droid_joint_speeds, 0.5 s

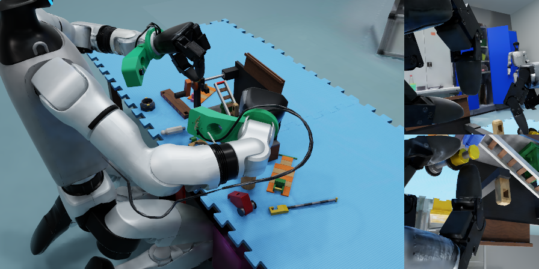R joints -27 -55 22 31 -26 -51 -2, 319 -174 156, 17 34 -93, 50 78 38, 15, tips 7 75 124, 4 99 117, -42 46 51. L joints -42 42 -53 -12 33 -1 21, 292 -46 230, 34 -62 -71, -8 73 -68, 13, tips -4 -78 126, -4 -98 121, -46 -48 60. Camera -94 -681 655, 41 67 -62, 85 -53 0

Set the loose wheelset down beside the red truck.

[0.08, -0.02, 0.07, 0.21, -0.39, 0.04, -0.23, 1.00, 0.000, 0.000, 0.000, 0.000, 0.000, 0.000, 0.000, 0.000, 0.000, 0.00, 0.00, 0.00, 0.00, 0.00, 0.00, 0.00, 0.79, 0.000, 0.000, 0.000, 0.000, 0.000, 0.000, 0.000, 0.000, 0.000]
